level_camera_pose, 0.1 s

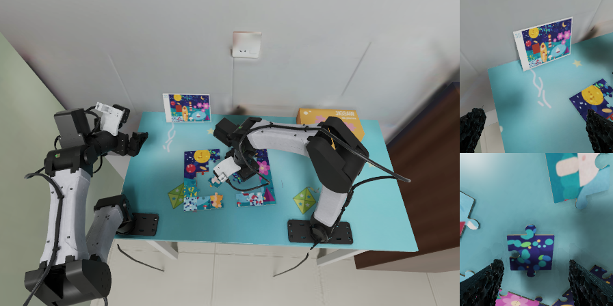R 43 796 384, -3 100 3, -58 -4 81, 62. L -290 628 438, 36 57 74, 90 -1 -43, 94. Camera 826, 1 87 50, 100 -1 0
R511699346497600503442496581062 L428657359536557574590499457094

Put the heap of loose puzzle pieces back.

R511701345498600502442498581061
